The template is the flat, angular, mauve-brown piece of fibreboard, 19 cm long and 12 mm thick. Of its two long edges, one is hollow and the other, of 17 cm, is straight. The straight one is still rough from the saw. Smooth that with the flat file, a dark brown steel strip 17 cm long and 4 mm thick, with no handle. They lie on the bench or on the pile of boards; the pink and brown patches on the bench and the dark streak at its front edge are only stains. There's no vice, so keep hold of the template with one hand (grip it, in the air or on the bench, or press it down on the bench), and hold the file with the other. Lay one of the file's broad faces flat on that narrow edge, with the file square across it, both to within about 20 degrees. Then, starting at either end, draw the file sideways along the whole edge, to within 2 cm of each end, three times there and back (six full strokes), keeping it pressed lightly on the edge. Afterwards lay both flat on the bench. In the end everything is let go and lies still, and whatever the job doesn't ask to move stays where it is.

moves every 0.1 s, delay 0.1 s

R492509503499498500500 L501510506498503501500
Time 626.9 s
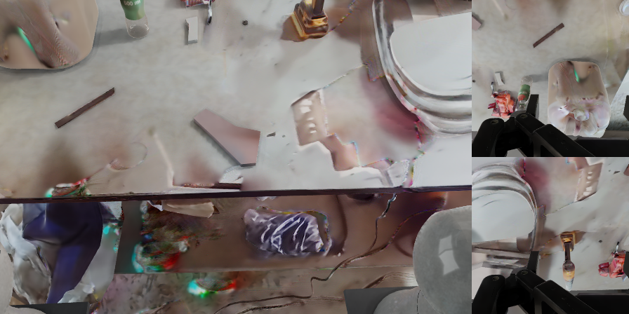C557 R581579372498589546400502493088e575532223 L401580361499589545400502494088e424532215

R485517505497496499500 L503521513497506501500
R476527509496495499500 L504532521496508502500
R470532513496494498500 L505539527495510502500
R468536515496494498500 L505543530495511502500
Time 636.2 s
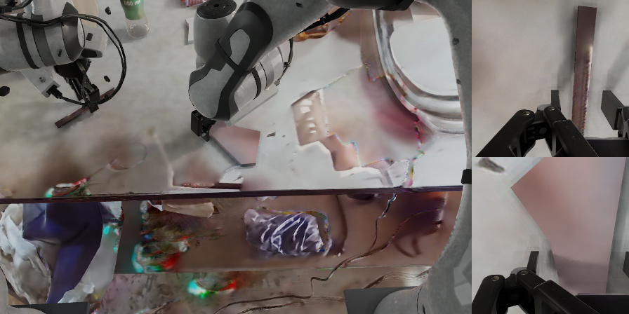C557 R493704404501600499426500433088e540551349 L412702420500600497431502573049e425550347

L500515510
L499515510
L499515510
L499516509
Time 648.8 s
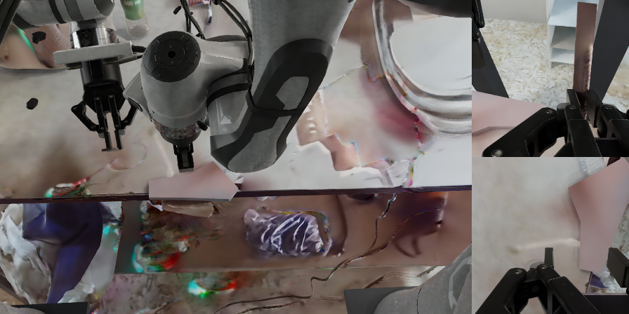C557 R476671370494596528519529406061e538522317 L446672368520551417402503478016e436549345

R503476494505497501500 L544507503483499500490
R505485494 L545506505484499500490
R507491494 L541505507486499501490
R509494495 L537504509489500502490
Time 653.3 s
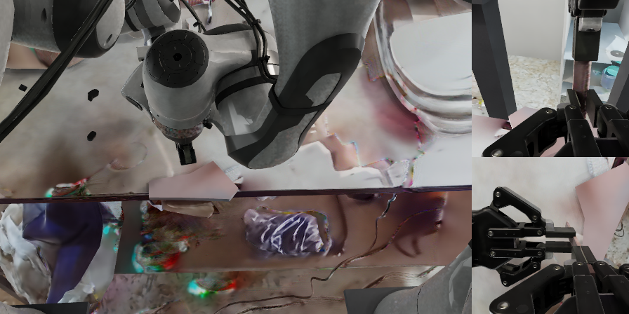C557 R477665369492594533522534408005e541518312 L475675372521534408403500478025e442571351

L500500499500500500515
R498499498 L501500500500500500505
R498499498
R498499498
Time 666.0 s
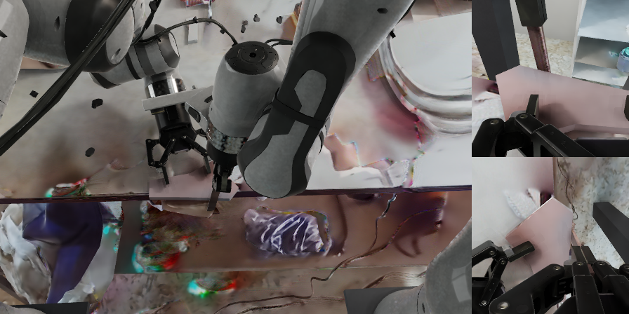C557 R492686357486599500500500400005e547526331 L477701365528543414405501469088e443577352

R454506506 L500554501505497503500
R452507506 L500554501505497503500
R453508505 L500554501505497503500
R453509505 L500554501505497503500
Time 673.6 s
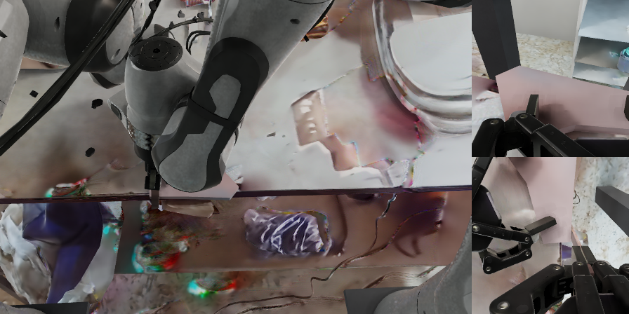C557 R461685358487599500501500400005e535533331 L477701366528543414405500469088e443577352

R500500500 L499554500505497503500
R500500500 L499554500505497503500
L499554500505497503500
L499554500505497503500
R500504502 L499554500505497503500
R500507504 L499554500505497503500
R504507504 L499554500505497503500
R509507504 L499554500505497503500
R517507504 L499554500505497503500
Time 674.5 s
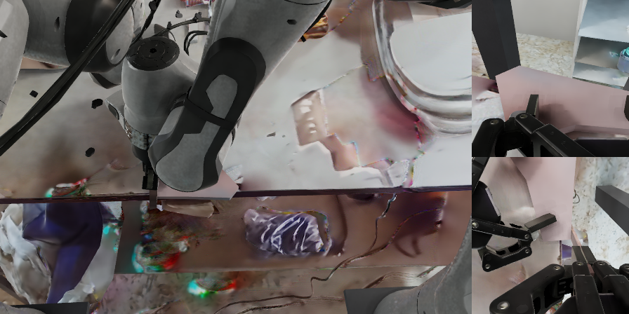C557 R461685358487599500500500400005e535533331 L477701366528543414405500469088e443577352

R523506504 L499554500505497503500
R529505504 L499554500505497503500
R533502504 L499554500505497503500
R537500503 L499554500505497503500
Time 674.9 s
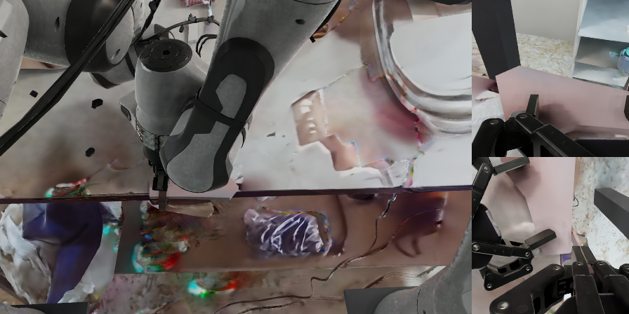C557 R467687358487599499498499400005e536533332 L477701366528543414405500469088e443577352

R540498503501498501495 L499554500505497503500
R542497503502497501495 L499554500505497503500
R543497503502497501495 L499554500505497503500
R543497503502497501495 L499554500505497503500
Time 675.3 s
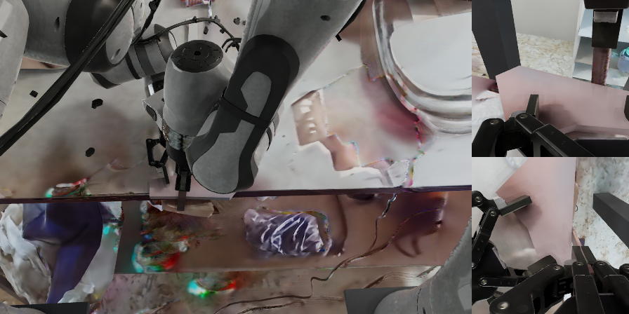C557 R479688358487599498497498400005e541531332 L477701366528543414405500469088e443577352

R542496503502497501495 L499554500505497503500
R540496503502496501495 L499554500505497503500
R537496503502496501495 L499554500505497503500
R527496503502496501495 L499554500505497503500
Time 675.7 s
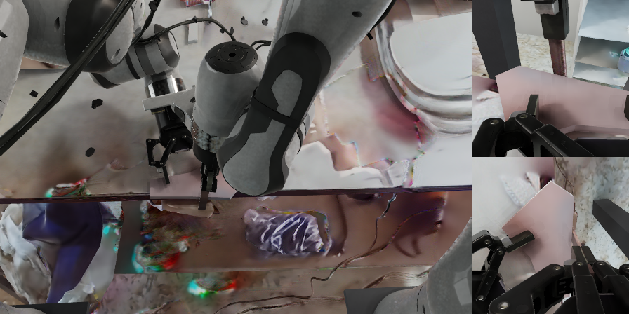C557 R490688358487599499497498400005e545528332 L478701366529543414405501469088e443577352

R523496504502497501495 L499554500505498503500
R519497504502497501495 L499554500505498503500
R517497504502497502495 L499554500505498503500
R516497504502497502495 L499554500505498503500
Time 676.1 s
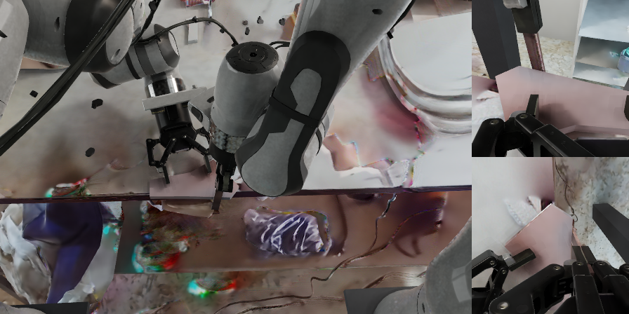C557 R496688358487599499497498400005e548527332 L478701366529543414405501469088e443577352

R515497504501497502495 L499554500505498503500
R515498504501496501495 L499554500505498503500
R511497504502496501495 L499554500505498503500
R506497505502497501495 L499554500505498503500
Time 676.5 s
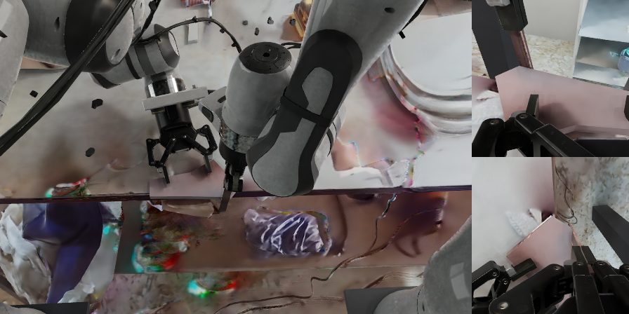C557 R500688358487599498497498400005e549527332 L478701366529543414405501469088e443577352

R500500500500500500495 L499554500505498503500
R500500500 L499554500505498503500
L499554500505498503500
L499554500505498503500
R501499503501498501495 L499554500505498503500
R501497506502496502495 L499554500505498503500
R496497506502496502495 L499554500505498503500
R491497506502496502495 L499554500505498503500
R483497506502496502495 L499554500505498503500
R475497506502496501495 L499554500505498503500
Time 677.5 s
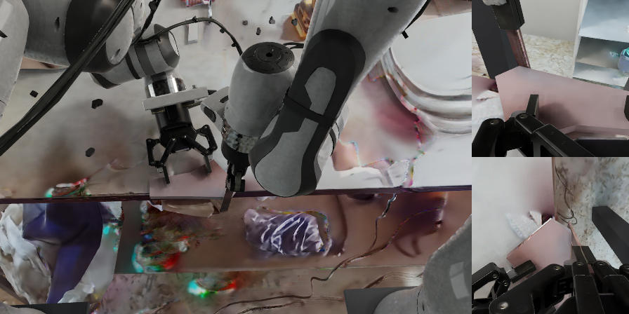C557 R499687358487599499498498400005e549526332 L478701366529543414405501469088e443577352

R467498506502497501495 L499554500505498503500
R462500506 L499554500505498503500
R458501506 L499554500505498503500
R455503506 L499554499505498503500
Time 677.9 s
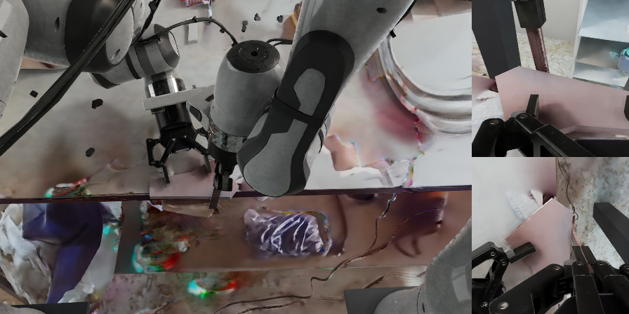C557 R491686358486599500500500400005e547527331 L478701366529543414405501469088e443577352

R453505506 L499554499505498503500
R452507506 L499554499505498503500
R452508506 L499554499505498503500
R453509505 L499554499505498503500
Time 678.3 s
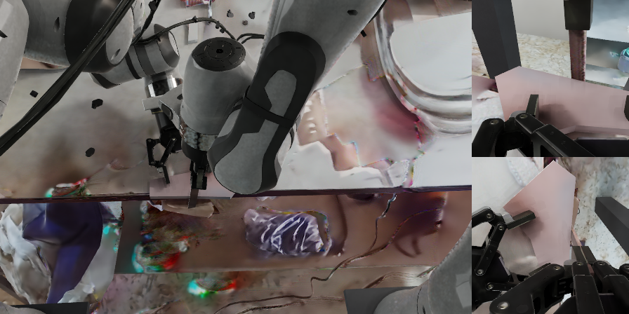C557 R479684358486599501501501400005e542528330 L478701366529543414405501469088e443577352

R454510505 L499554499505498503500
R457510506 L499554499505498503500
R467509506 L499554499505498503500
R471509506 L499554499505498503500
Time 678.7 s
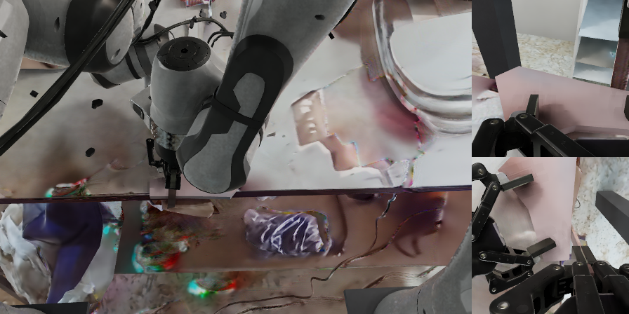C557 R469685358486599501501501400005e538530330 L478701366529543414405500469088e443577352

R475509506 L499554499505498503500
R476508506 L499554499505498503500
R477508506 L499554499505498503500
R479507506 L499554499505498503500
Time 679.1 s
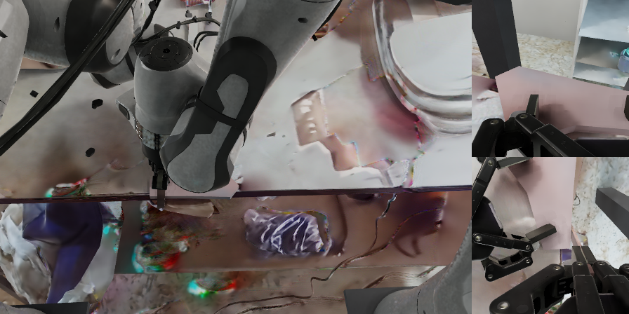C557 R464685358486599500501500400005e535532331 L478701366529543414405500469088e443577352

R480507506 L499554499505498503500
R483507506 L499554499505498503500
R487507507 L499554499505498503500
R500500500 L499554499505498503500
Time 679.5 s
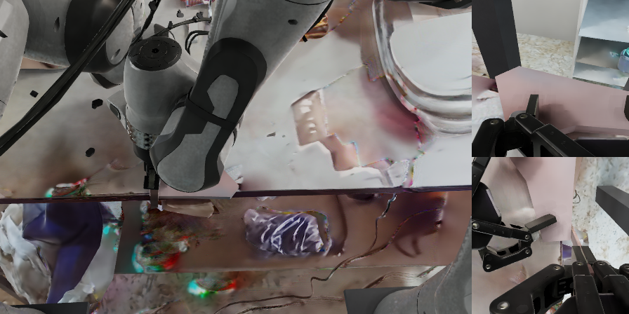C557 R461685358486599500501500400005e534533331 L478701366529543414405500469088e443577352

R500500500 L499554499505498503500
L499554499505498503500
L499554499505498503500
R500499495 L499539499505498503500
R500498489 L499524499505498503500
R500496484 L499509499505498503500
R500496483 L499505499505498503500
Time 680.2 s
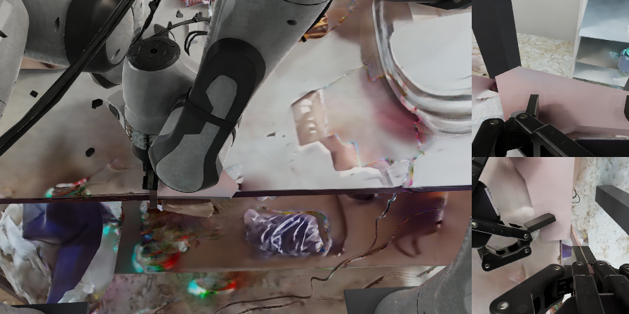C557 R461685357486599500500500400005e534532330 L478701366529543414405500468088e443577352

R500482478503498499495 L498490505503499502500
R500468474506496499495 L497475510500501501500
R506452472510494498495 L496460513498502501477
R514440472513493497495 L494450514495503500477
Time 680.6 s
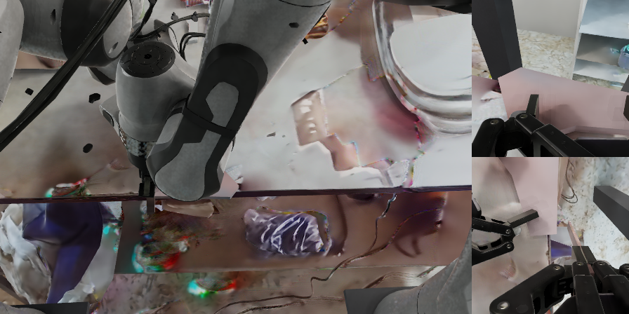C557 R460679351486599502503503400005e536527323 L478696367528544415405501470085e443573352

R529439484514493496495 L494446514494503500481
R541441495515493495495 L493446512494503500491
R546456514515493495495 L494452507494503500500
R546470527514493495495 L496457501494503500500
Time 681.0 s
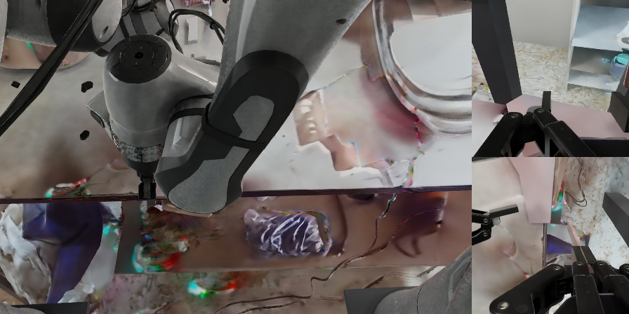C557 R466663348488598515510516402005e542517310 L476680370524539411403501474065e442568351

R535484524510495496495 L498470499495502500500
R525496529510495496495 L500482494496502500500
R516503533510494496495 L501490490496501500500
R509505528508495497495 L501495490497501501500
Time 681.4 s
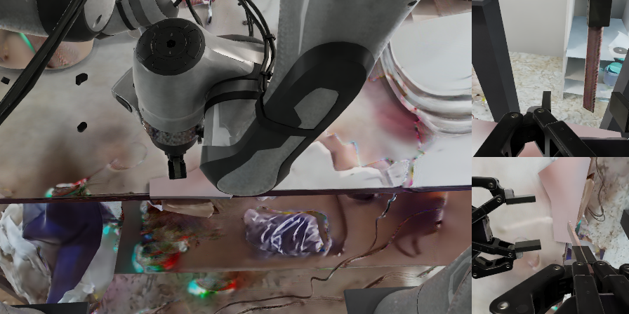C557 R476659357491596525515526405005e548513305 L476672370522536409403501477065e441565350

R502507527507495498495 L500497492
R495510525507494498495 L500497495
R492511518505495498495 L499497497
R491511511503497499495 L499497497
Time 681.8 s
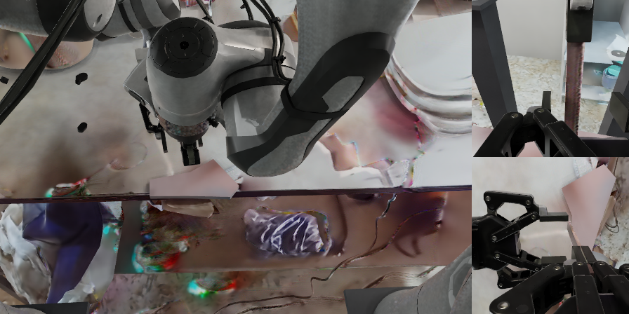C557 R479658365492594532519533408005e548513307 L476672368521535409402501478065e441564350

R491510506 L499497498
R492509503 L500498498
R493508503 L500499499499499500460
R493508503 L500499500499499500460
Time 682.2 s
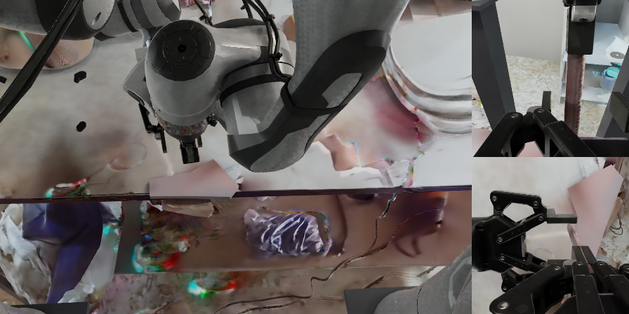C557 R478659365492594533519534408005e547514308 L476671367521534408403500478063e441564350

R494507502 L500500501500499499460
R495506502 L500501501500500499460
R497504501 L500501501500500500460
L501501500500500500469
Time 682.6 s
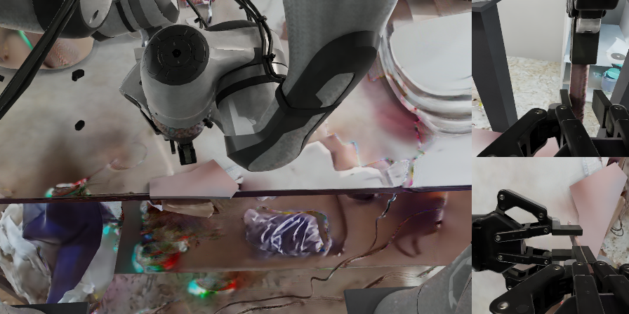C557 R477661366492594533521534408005e545515309 L476671367522534408403500477021e441564350

L501501500500500500479
R503499501 L501501500500500500483
R503499501 L501501500500500500483
R503499501 L501501500500500500483
R503499501
R503499501
R503499501
R503499500
R503499500500500500531
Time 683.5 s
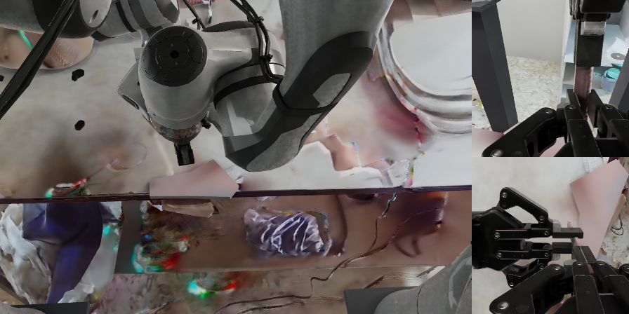C557 R476661366492594533521534408005e545516310 L476671367521534408403500477017e441564350

R503499500500500500531
R503499500500500500529
R500499497500499500519
R497499495499498500509
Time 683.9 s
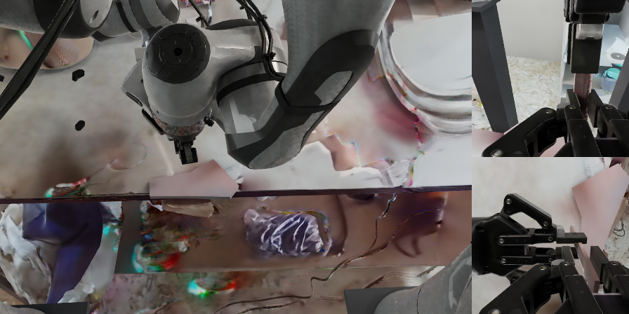C557 R478661367493594533520534408035e545516310 L476671367521534408403500477017e441564350

R497499495
R497499495
R498499497
R499498498
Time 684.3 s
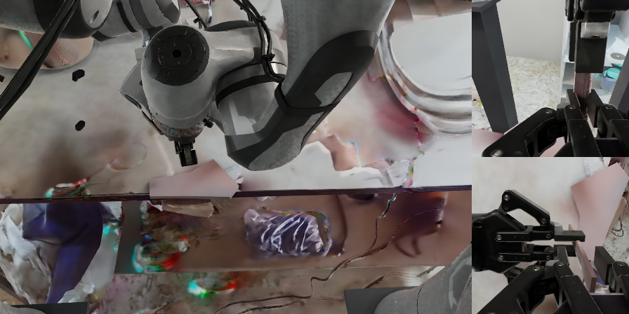C557 R477661366492594533522534409035e545515310 L476671367521534408403500477017e441564350

hold
hold
hold
R505500501 L490499500
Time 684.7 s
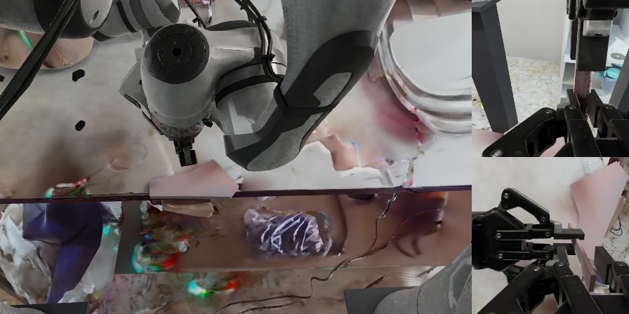C557 R477661366492594533522534408035e545515310 L476671367521534408403500477017e441564350

R509500502 L480497498
R516502503499501500500 L467496499505500500490
R522503505498502500500 L456494498509502500490
R520503505 L460492498510502499490
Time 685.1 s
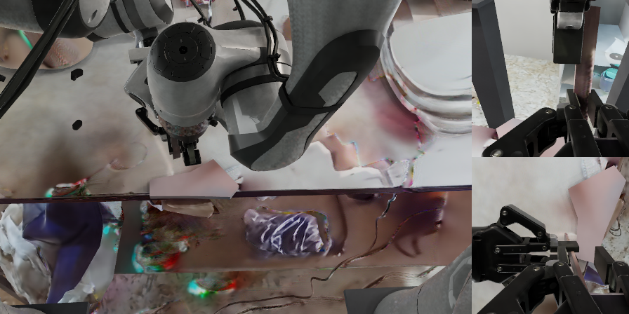C557 R480661366492595532521532408035e546515310 L469673368522536409403498476017e439562349

R519507505497503499540 L458490500515504500490
R518511505495503499540 L456490502520505501490
R514511504496503499540 L463491500518505501490
R508517502495503500540 L460490501520505501490
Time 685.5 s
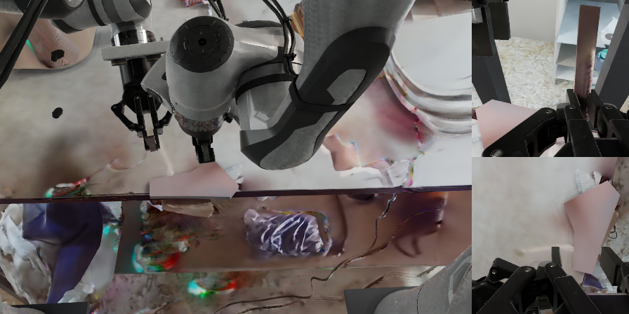C557 R486663368494596528518529406058e548515311 L458672370520549415403499477017e437553346

R502523501494503500530 L458493503522505501490
R498523500495503500520 L463495501519505501490
R493528500494503499510 L462495503520506501490
R488530501493503499500 L460498506522507501490
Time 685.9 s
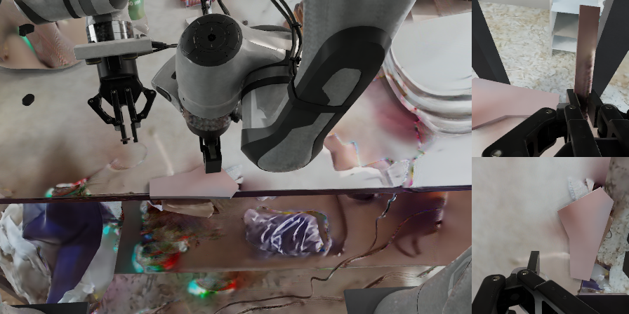C557 R488667367495597524515525404088e547516313 L447673374517564425402501479017e434543341

R487527502494503499500 L466498505519506501490
R485529503494503499500 L464498507519506502490
R484531503494503498500 L462500510521506502490
R485527504495503498500 L468500509518506502490
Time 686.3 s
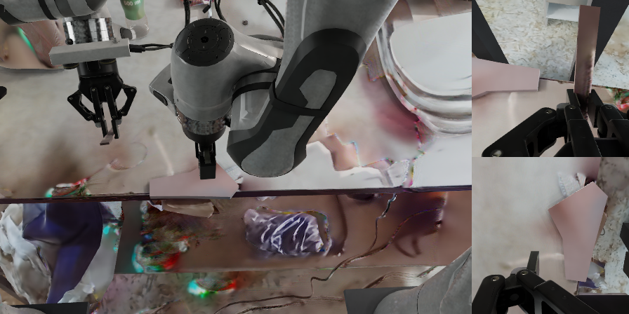C557 R486671366495598519512520403088e544519317 L438675377514576437402502481017e433537337

R484528504494503498500 L467502510519506502490
R484530503494504497500 L466504513521507502490
R486527503495503497500 L471503511518507502490
R485528503494503497500 L470506511519507502490
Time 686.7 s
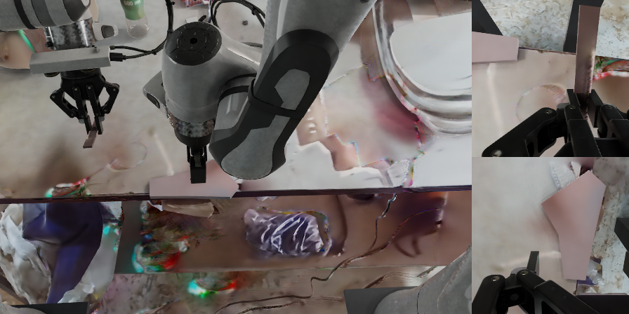C557 R482676366496599514509514401088e542522322 L428678383510587452401502484017e431532334

R484530502494503497500 L469509514521507502490
R486527503494503497500 L474508512518506502490
R486528502494503497500 L475511510518506502490
R486528502494503497500 L478513511518505501490
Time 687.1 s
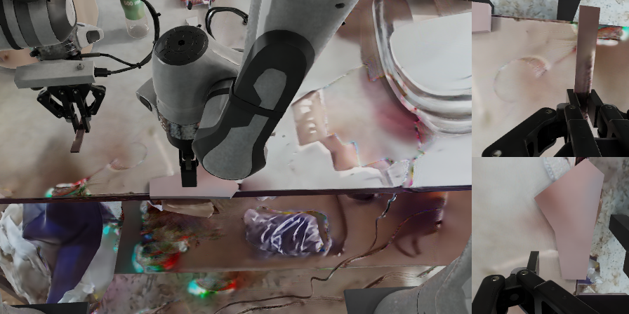C557 R478682365496600509506509401088e539527327 L418684388504596471401501488017e429531332

R486527502494503497500 L481514511517505501490
R489523502496502497500 L489509507512504500490
R490521502496502497500 L494511505511504500490
R492520501496502497500 L498513505510504499490
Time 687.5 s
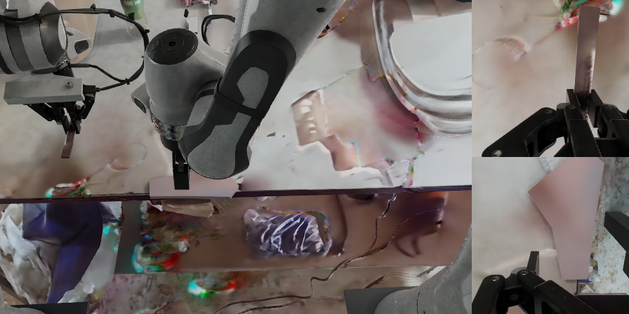C557 R476685365497600505504505400088e538530330 L413688390501599483400500490017e428531333

R493519501496502497500 L500514505510504499490
R493518501497502497500 L499514503508504499490
R494517501497501497500 L499512503507503500490
R495517501497501497500 L499510504507503500490
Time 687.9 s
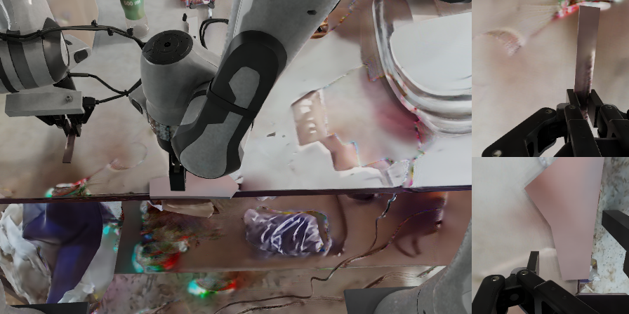C557 R474688365497600503502503400088e537533332 L412692391501600492400500492017e427533334

R495516501497501497500 L500509504507503500490
R495516501497501497500 L500509504507503499490
R496516501497501497500 L500508503506503499490
R496514500498501497500 L500505503504503499490
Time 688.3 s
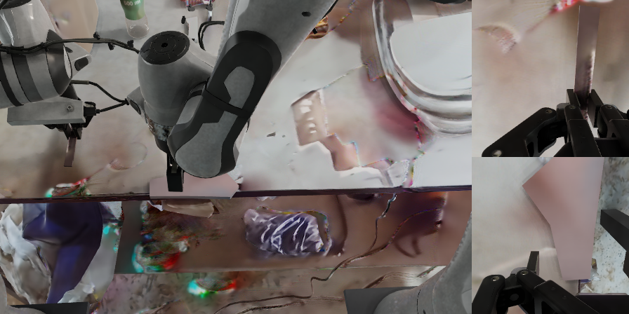C557 R473689365497600501501501400088e536534333 L411695392500600497400500492017e426534336

R497513500498501497500 L501502503503503500490
R498512500498500497500 L502499503502503499490
R498511500498500497500 L503499503502503499490
R499511500498500497500 L503498503502502499490
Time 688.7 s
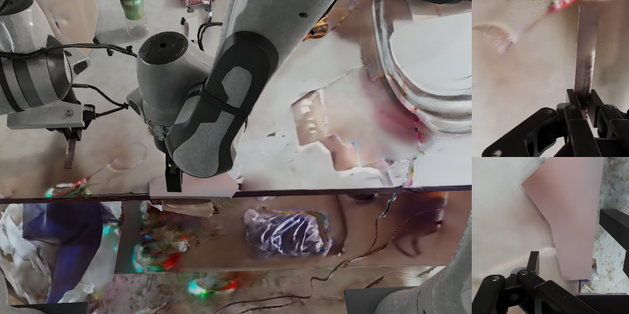C557 R473690365498600501501501400088e536535334 L411696392500600498400500493017e425535337

R498510501 L502498503
R498508501 L502499502
R499505501 L501499500
hold
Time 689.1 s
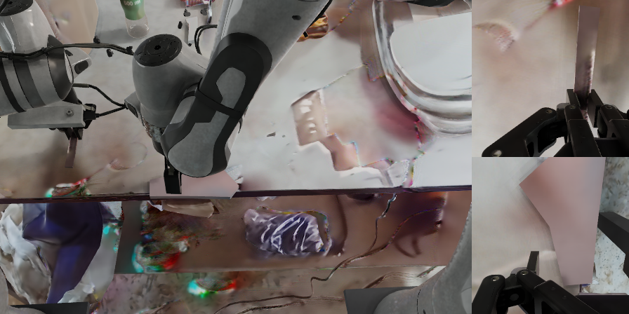C557 R472693365500600499500499400088e535537335 L412696392501600500400501494017e425535337

hold
R501497500
R501497499
R501497499
R502497499
R502497500
R502497500
R502497500
R502497500
R502497500
R502498499
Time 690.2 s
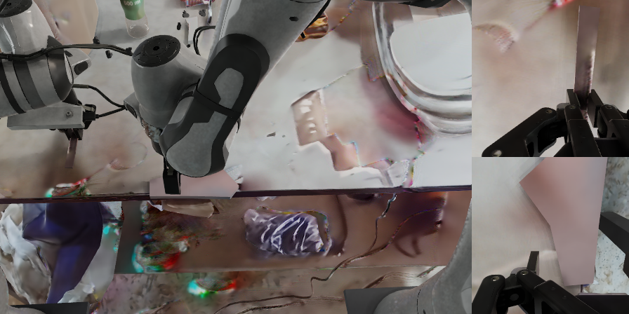C557 R472693366500600499501499400088e535538336 L412696392501600500400501494017e424535337

R502499499
R502499498
hold
hold
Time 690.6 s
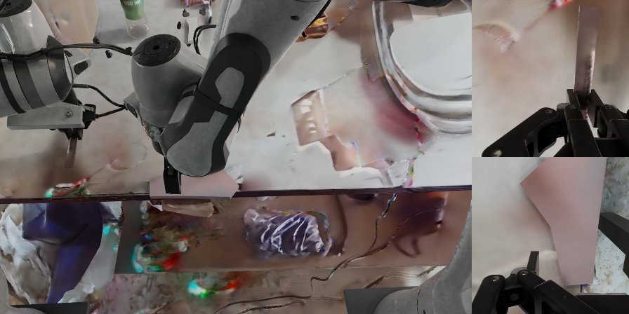C557 R472693366500600499501499400088e535537335 L412696392501600500400501494017e424535337

hold
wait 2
R499506501 L500508500
R500511501 L500515500
R500518501 L500520501
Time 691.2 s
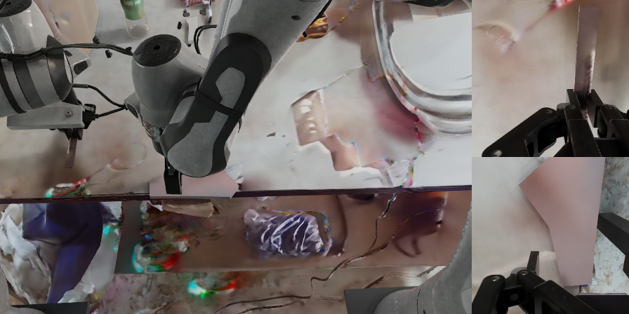C557 R473692365500600499501499400088e535537335 L412696392501600500400501494017e424535337

R499525502 L499524502
R497529502 L498524503
R494531502 L498523504
R491529503 L498519507
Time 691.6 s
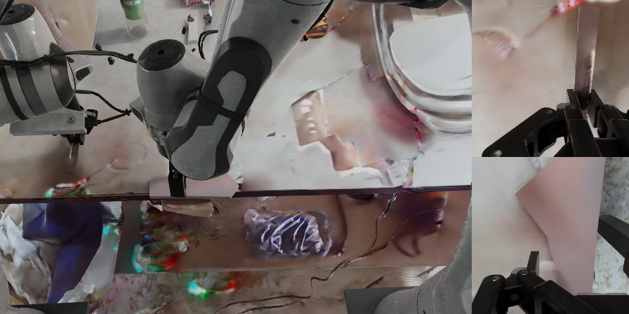C557 R475696365501600498500498400088e534539336 L412699390501600500400501494017e424537338

R490526505503499502500 L498515508
R490522506503499502500 L498512509
R491520506503499502500 L498511508
R491516505 L498510508
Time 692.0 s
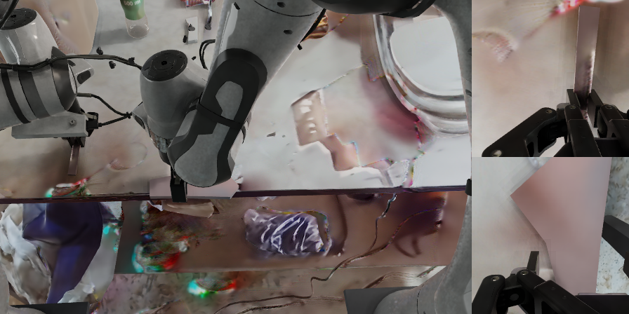C557 R475700364501600498501498400088e532542337 L412700390501600500400501494017e423538340

R491514505 L499511507
R491512505 L499510506
R491511505 L499508504
R491511504 L499505503
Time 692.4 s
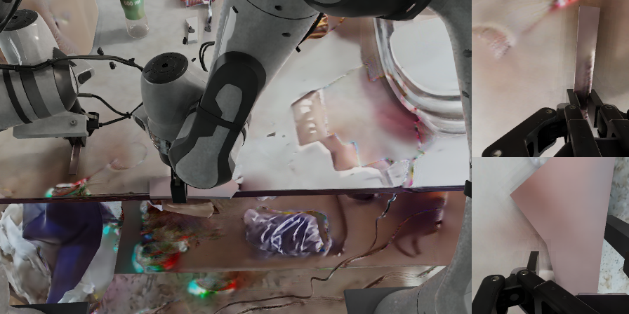C557 R475701365501600498501498400088e531543338 L412703392501600500400501494017e423540341

R492511504
R493511503502501501460 L500499500500501500523
R495508502501501500460 L500497499500501500523
R497505502500500500460 L500498499500500500523
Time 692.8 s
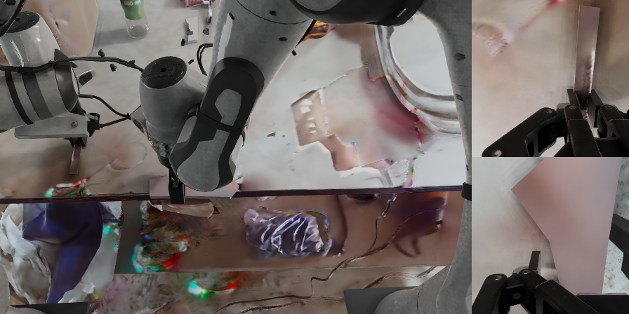C557 R473704365500600500501500400075e530544338 L412704393501600500400501495025e423541342

R498501502500500500460 L500498499500500500514
R500498501500500500460 L500498499
R502498500500500500460 L500498498
R502498500500500500460 L500498498
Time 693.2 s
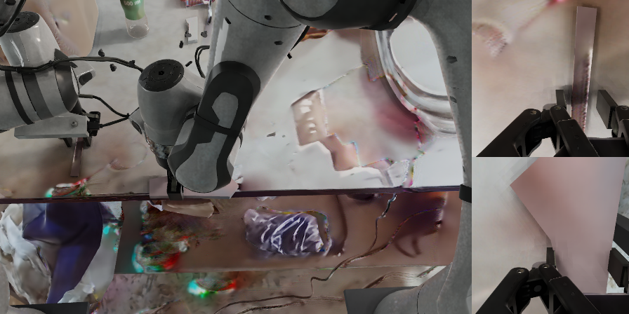C557 R472704366500600500501500400058e529546338 L412704393501600500400501495040e423541341

R502498500500500500460 L500498498
R502498499 L501498498
R501498499 L501498498
R501498499 L501498498
R501498499 L500498498
R501492501 L500490498
R501487503 L500483498
R501484513 L500469498
R501483519 L500460497
